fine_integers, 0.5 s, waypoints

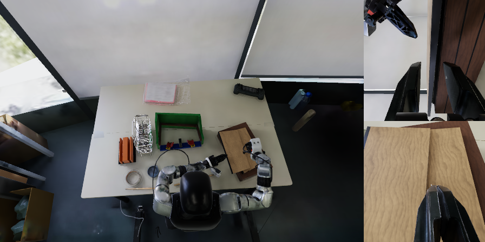R 311 -320 114, 75 16 -64, 18 -98 -3, 0. L 266 -195 79, 34 -94 -1, 0 1 -100, 26. Camera -99 42 1175, 49 0 -87, -3 -100 -2
31126,-32007,11398,-27447,-2290,-12808,0,26646,-19475,7937,-3515,20429,-20245,2565

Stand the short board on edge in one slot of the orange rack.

31124,-31999,11390,-27435,-2286,-12799,0,27645,-21028,8108,-3673,20334,-20240,2690
